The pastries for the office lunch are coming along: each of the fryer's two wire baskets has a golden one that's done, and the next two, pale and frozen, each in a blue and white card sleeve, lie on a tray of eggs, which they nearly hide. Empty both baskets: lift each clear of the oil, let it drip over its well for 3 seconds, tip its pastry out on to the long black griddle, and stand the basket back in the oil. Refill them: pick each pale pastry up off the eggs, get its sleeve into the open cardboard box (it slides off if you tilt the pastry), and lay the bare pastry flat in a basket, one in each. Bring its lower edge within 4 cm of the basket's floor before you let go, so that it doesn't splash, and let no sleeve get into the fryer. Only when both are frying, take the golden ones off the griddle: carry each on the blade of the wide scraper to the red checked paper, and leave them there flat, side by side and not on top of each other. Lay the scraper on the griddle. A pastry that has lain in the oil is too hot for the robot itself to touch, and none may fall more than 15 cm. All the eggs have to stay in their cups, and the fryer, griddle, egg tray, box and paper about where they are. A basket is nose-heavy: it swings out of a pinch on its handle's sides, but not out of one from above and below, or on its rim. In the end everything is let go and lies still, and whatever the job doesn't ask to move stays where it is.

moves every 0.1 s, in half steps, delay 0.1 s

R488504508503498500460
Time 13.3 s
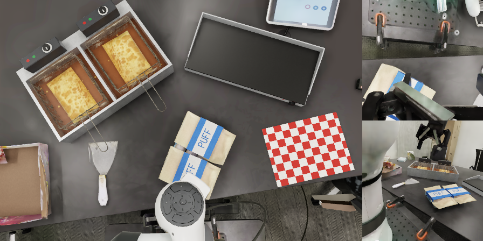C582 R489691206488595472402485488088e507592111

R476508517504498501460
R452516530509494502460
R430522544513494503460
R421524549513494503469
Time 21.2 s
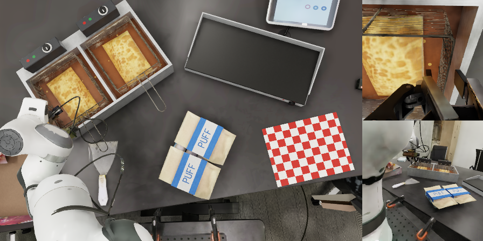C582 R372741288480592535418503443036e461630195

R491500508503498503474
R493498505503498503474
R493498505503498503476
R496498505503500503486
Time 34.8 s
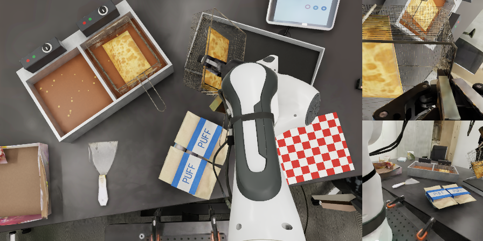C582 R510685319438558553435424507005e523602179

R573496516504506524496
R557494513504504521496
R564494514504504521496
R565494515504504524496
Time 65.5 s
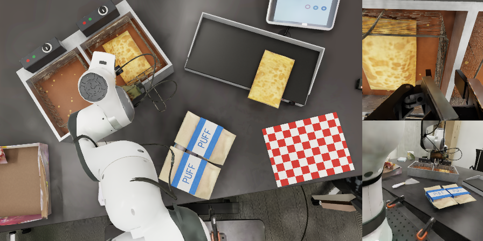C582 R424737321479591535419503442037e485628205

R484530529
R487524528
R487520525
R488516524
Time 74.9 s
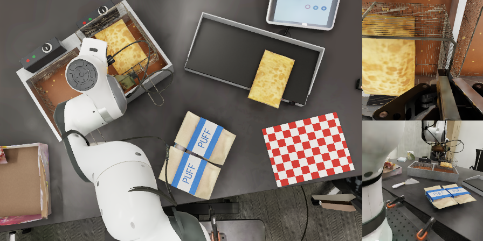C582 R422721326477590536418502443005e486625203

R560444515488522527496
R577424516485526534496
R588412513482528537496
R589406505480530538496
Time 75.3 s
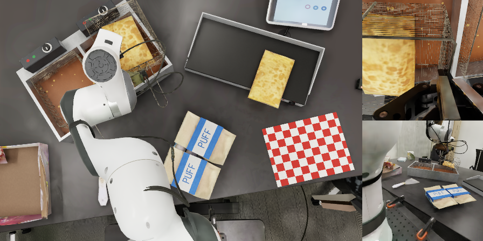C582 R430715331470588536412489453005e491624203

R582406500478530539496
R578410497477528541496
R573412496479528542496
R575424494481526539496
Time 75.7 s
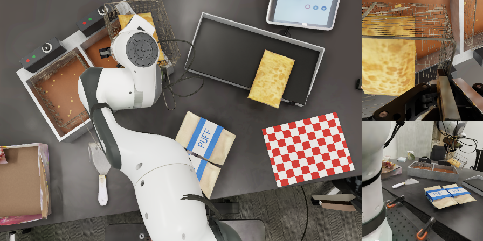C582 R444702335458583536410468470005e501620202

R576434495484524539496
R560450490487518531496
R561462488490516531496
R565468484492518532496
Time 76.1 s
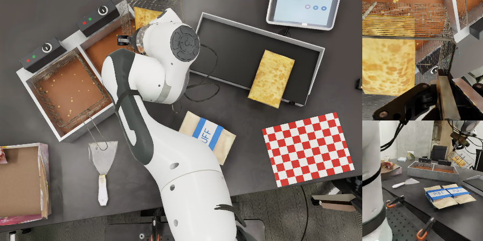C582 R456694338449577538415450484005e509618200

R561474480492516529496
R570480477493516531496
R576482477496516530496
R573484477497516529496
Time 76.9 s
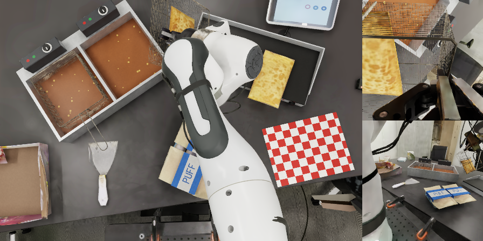C582 R482689340436560549432427501005e524617196

R578488487499520533496
R571488489500518531496
R564490491502516530496
R550490492501514527496
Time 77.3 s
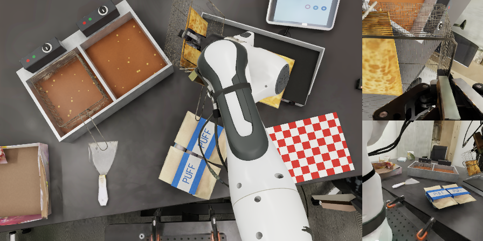C582 R496689340435550556443418507005e531617193

R536488491500510526496
R523486491499508523496
R513484490500504518496
R506484489502502517496
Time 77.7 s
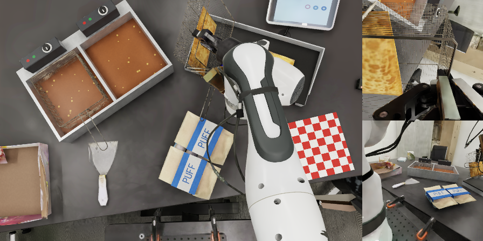C582 R505689341435544562452413511005e536619192

R503484490500502516496
R502484488500502516496
R502484488500500516496
R502484488500500516496
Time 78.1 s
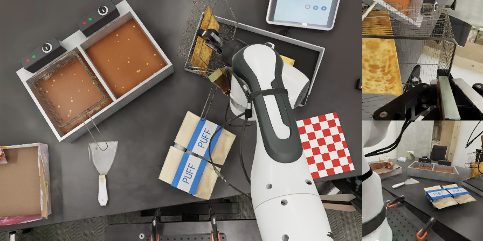C582 R509689341435541564455411512005e538619192

R499484489501500514496
R492482488501498511496
R487482487501496511496
R482482488500496510496
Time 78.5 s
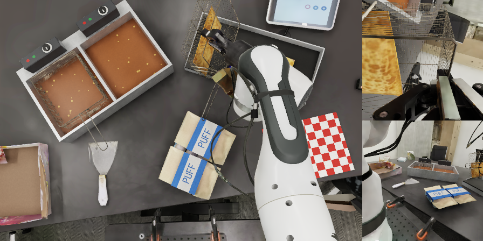C582 R511689341436540566458410513005e539620191

R482482488500494510496
R482484488501494508496
R482484488501496508496
R486486489501496508496
R490490490501498506496
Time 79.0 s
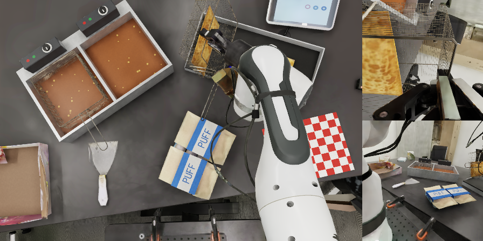C582 R510688341434538565460409512005e539620191

R496496492
R499500494
hold
hold
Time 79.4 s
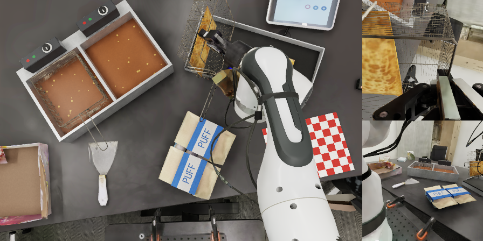C582 R509687340433536565462408511005e540619190

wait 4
R506502499500500503496
R510506498501500506496
R525518495504500517496
R538528492507500526496
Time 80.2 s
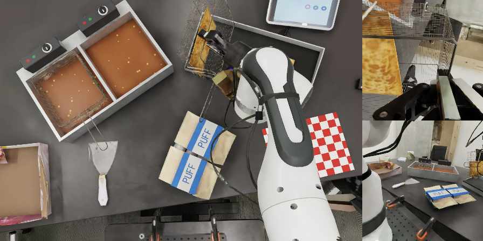C582 R509687340432535565463408511005e541620190

R549540491511498534496
R555548493513498541496
R555548499514500543496
R554542503516500544496
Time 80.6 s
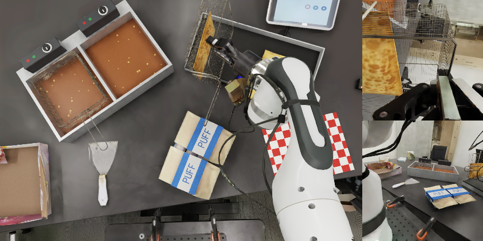C582 R516692336428523565476403508005e547625189

R552532509516502544496
R550522512516500544496
R550516512516502544496
R549514509516500544496
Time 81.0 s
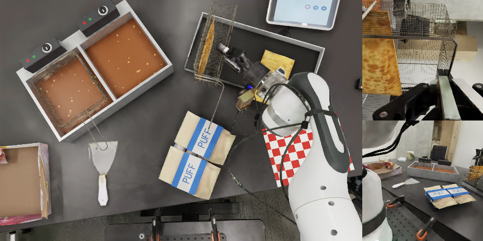C582 R523697334425505566495400503005e556635188

R549510509516502544496
R549506506514500545496
R550498505516502547496
R549490504515500548496
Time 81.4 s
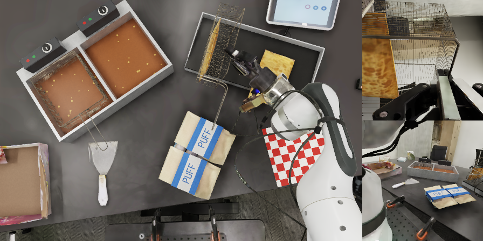C582 R530698332426487566513401496005e562644188

R536486506513500544496
R524488509510500539496
R496488517506498531496
R474492523502498523496
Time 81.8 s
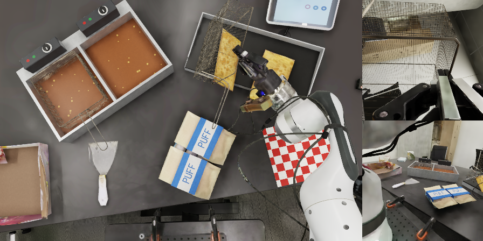C582 R535695332431470565530405489005e565652187

R467496522500498516496
R464500522498498512496
R466506519498498509496
R468514517496498507496
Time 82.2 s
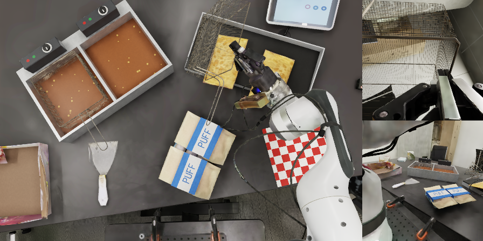C582 R532691334432464564537408487005e565654188

R470518517496498505496
R472522516495500503496
R477524515495500503496
R477524515495500503496
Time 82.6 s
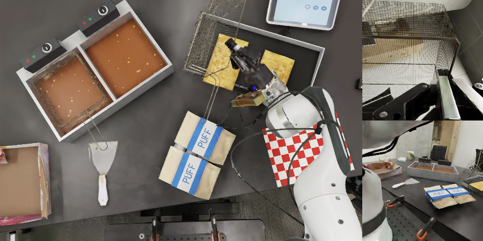C582 R529689334432463563538408486005e564654189

R475524515495500503496
R477524515495500503496
R479526514493500502496
R483528512493500502496
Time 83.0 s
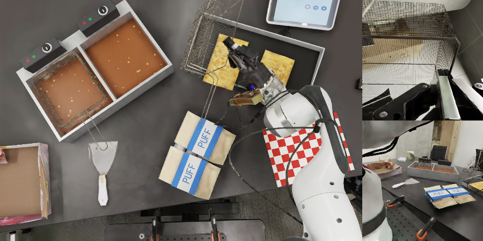C582 R527688335433462563539409486005e564654190

R487530510493500502496
R490530510493500502496
R490530510493500502496
R490526510
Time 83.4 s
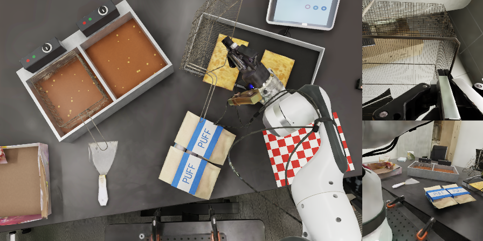C582 R526689336433463564538409487005e564654190

R492518506
R496510505
R502502504
R505496504
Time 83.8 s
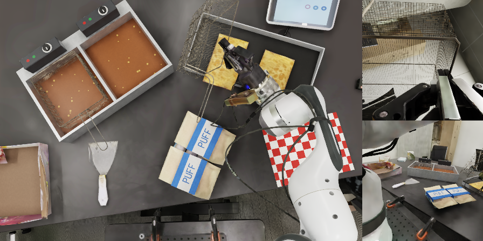C582 R524692336433463564539409489005e563656191

R507494504
R505496504
hold
hold
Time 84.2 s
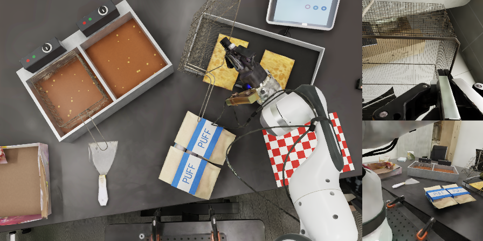C582 R526692337433463565539409489005e563656191

R496500499
hold
hold
hold
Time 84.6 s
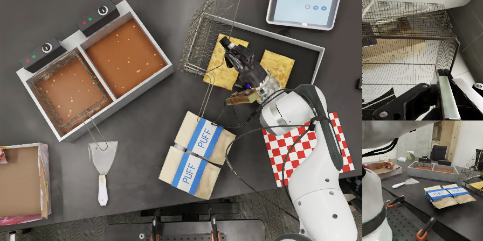C582 R525692337433463564540409489005e563656191

hold
R490498497502498494496
R478494495502498488496
R449486492505494475496
R422476488508490462496
R425476488506490461496
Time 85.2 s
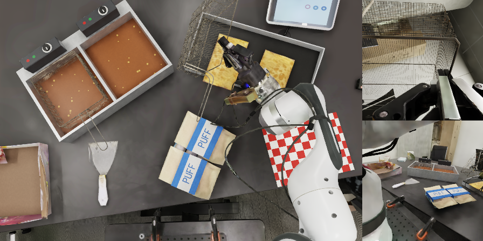C582 R523691337431464563537408488005e562655192

R415472484506490455496
R410474478505490453496
R419482473506490455496
R414482469505490453496
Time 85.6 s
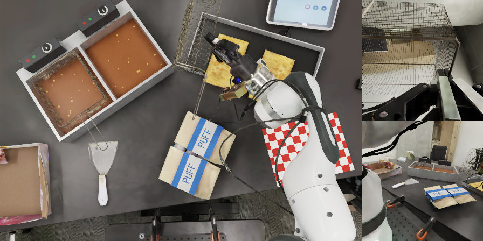C582 R511686338423474559522403486005e558648193

R413484467505488450496
R423490468504490454496
R420488468506490451496
R416488467508490449496
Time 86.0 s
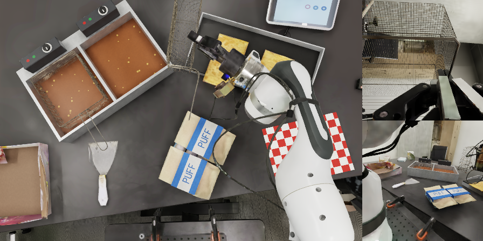C582 R499682337417487554505401484005e553638194

R427494469507490454496
R423496468508490449496
R420498468507488447496
R437504469506490451496
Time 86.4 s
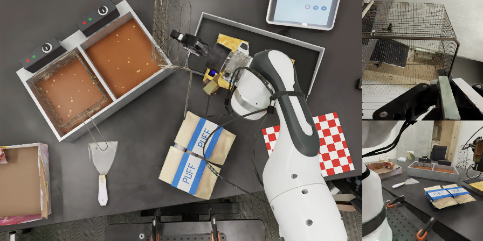C582 R487678335413501549488403481005e546630194

R433510471506490448496
R429516470507490444496
R448520473505492453496
R443526472506492451496
